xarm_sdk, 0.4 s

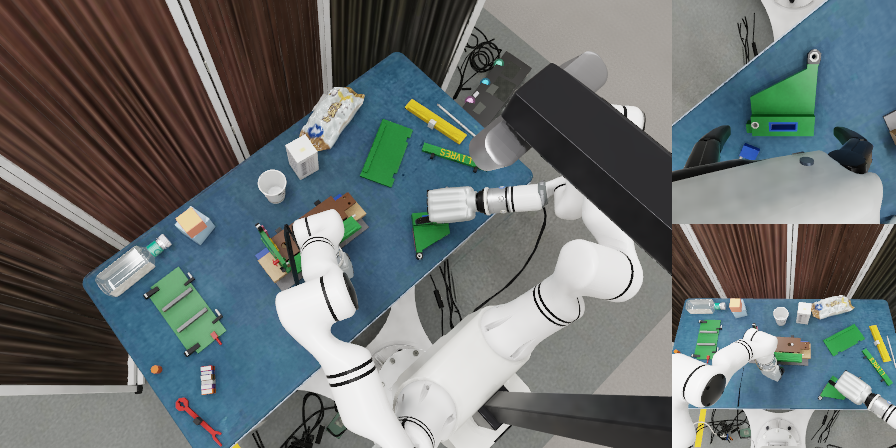R 279 -243 108, 0 0 -100, 57 82 0, 98, tips -7 44 130, -8 157 136, -15 88 81, -33 87 76, -52 92 73. L 414 37 92, 80 -19 -57, -57 7 -82, 7, tips -7 83 134, -5 116 141, 6 89 89, 23 90 84, 42 97 82. Camera 139 207 1201, 26 -21 -94, -64 -77 0
right.set_servo_cartesian([278.7, -243.4, 107.8, 180.0, 0.2, 144.9])
right.set_gripper_position(807)
right.move_thumb(-7.3, 43.9, 129.7)
right.move_index(-8.2, 157.2, 135.9)
right.move_middle(-15.0, 88.0, 80.7)
right.move_ring(-32.9, 87.4, 75.9)
right.move_little(-51.9, 92.2, 72.7)
left.set_servo_cartesian([413.5, 36.7, 92.4, -125.2, -3.1, -101.3])
left.set_gripper_position(59)
left.move_thumb(-7.4, 83.0, 134.0)
left.move_index(-5.3, 115.5, 140.7)
left.move_middle(5.6, 89.0, 88.8)
left.move_ring(23.4, 90.3, 84.2)
left.move_little(41.9, 97.1, 81.7)

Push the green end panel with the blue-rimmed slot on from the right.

right.set_servo_cartesian([278.8, -243.3, 107.8, 180.0, 0.2, 144.9])
right.set_gripper_position(850)
right.move_thumb(-7.3, 44.1, 129.7)
right.move_index(-8.2, 157.1, 135.9)
left.set_servo_cartesian([414.1, 44.3, 92.7, -125.1, -3.1, -101.2])
left.set_gripper_position(0)
left.move_thumb(-7.4, 82.6, 134.2)
